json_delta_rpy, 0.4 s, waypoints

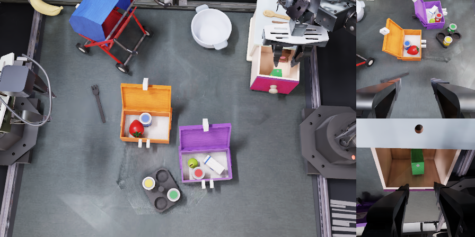R 188 -299 126, -24 -1 -97, -1 -100 2, 35. L 1 254 263, 2 -62 -78, -100 -2 -1, 42. Camera -196 -25 939, 26 0 -97, 4 -100 1

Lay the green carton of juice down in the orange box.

{"right": {"position": {"x": -6.8, "y": 0.9, "z": -62.8}, "rotation": {"roll": 0.9, "pitch": 0.1, "yaw": 0.2}, "grip": 0.57}, "left": {"position": {"x": 0.0, "y": 0.1, "z": -0.2}, "rotation": {"roll": 0.1, "pitch": 0.0, "yaw": -0.1}, "grip": 0.67}}
